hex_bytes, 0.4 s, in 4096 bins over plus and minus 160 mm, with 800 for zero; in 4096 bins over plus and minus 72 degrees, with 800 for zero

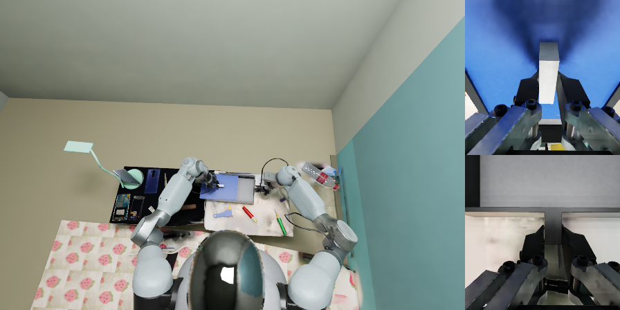R 134 1342 408, -43 90 4, 8 0 100, 14. L -91 1324 428, 41 91 -3, 8 0 100, 14. Camera 1376, -1 90 43, 100 1 0

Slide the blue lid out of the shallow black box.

8028058018028057FEFFFBEF7FD639800800800FFF
